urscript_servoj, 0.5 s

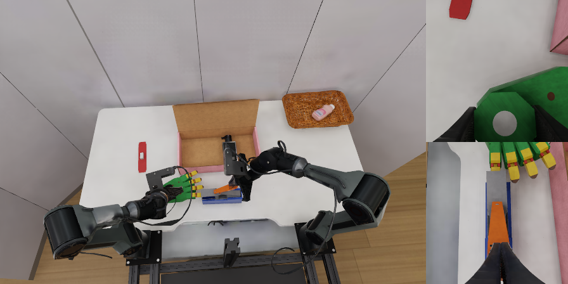R joints 45 83 -47 27 41 -61, 167 -38 173, 0 49 -87, 100 0 0, 0. L joints -60 72 -17 45 43 -111, 170 227 105, 48 13 -87, 27 -96 0, 46. Camera -147 23 1051, 48 0 -88, -4 -100 -2
servoj([0.7786, 1.4444, -0.8279, 0.4721, 0.7090, -1.0659]) # right
rq_move(255) # right
servoj([-1.0452, 1.2521, -0.2994, 0.7861, 0.7435, -1.9326]) # left
rq_move(137) # left

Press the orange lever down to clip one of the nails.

servoj([0.7859, 1.4460, -0.8257, 0.4709, 0.7058, -1.0609]) # right
servoj([-1.1204, 1.3198, -0.3562, 0.7916, 0.7717, -2.0224]) # left
rq_move(253) # left
